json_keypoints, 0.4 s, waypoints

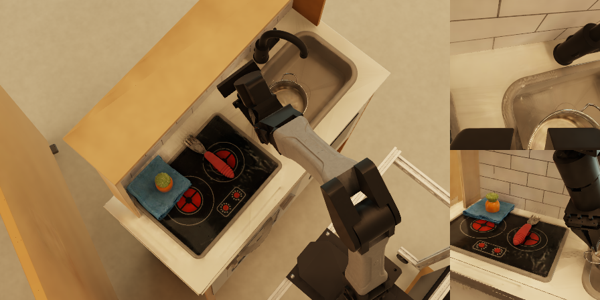R 399 -172 99, 44 -38 -81, -26 -92 29, 3. Camera 137 269 1481, 19 -22 -96, -75 -66 0
{"arm": {"points": [345.7, -125.8, 196.7, 401.9, -161.2, 96.1, 396.1, -182.0, 102.7]}}

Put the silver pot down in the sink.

{"arm": {"points": [331.8, -214.3, 178.6, 402.0, -233.5, 82.7, 401.6, -252.7, 88.3]}}
